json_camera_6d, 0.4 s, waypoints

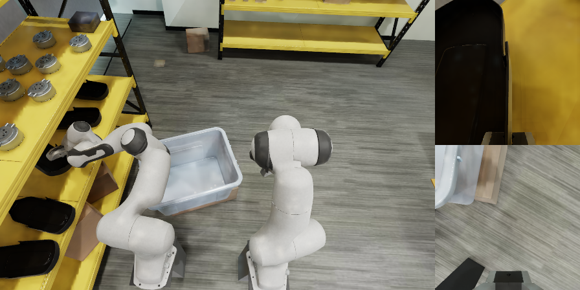R 315 138 1259, -2 55 84, 88 -38 27, 0. L -819 49 1248, -66 48 58, 44 -37 81, 5. Camera 1559, 2 -55 -84
{"right": {"position": [0.315, 0.138, 1.259], "rotation": [-0.466, -0.746, 0.477, 0.885, -0.380, 0.270], "gripper": 0.000}, "left": {"position": [-0.819, 0.049, 1.248], "rotation": [-0.609, -0.793, -0.033, 0.445, -0.375, 0.814], "gripper": 0.005}}

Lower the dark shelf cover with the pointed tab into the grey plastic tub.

{"right": {"position": [0.315, 0.138, 1.258], "rotation": [-0.465, -0.746, 0.477, 0.885, -0.380, 0.269], "gripper": 0.000}, "left": {"position": [-0.702, 0.023, 1.256], "rotation": [-0.705, -0.628, -0.329, -0.049, -0.420, 0.906], "gripper": 0.000}}
